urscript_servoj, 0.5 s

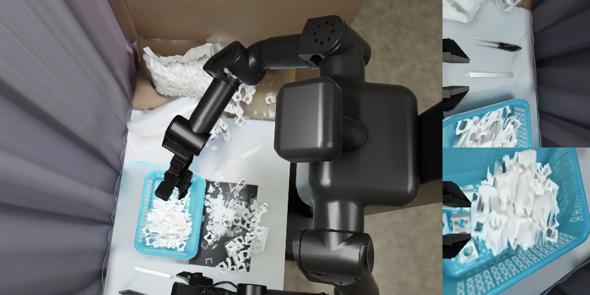R joints -45 -14 77 -79 -39 52 9, 412 81 37, 17 45 -88, 93 -36 0, 37. L joints 31 23 17 -126 21 54 -9, 350 369 106, 68 -7 -73, -10 -99 0, 32. Camera 232 228 1366, 3 -24 -97, -99 -10 0
servoj([-0.7906, -0.2396, 1.3525, -1.3741, -0.6733, 0.9094, 0.1602]) # right
rq_move(166) # right
servoj([0.5386, 0.4029, 0.3033, -2.1988, 0.3627, 0.9358, -0.1649]) # left
rq_move(178) # left

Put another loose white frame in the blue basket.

servoj([-0.7578, -0.4111, 1.1269, -1.8101, -0.8999, 1.2426, -0.0641]) # right
rq_move(152) # right
rq_move(173) # left
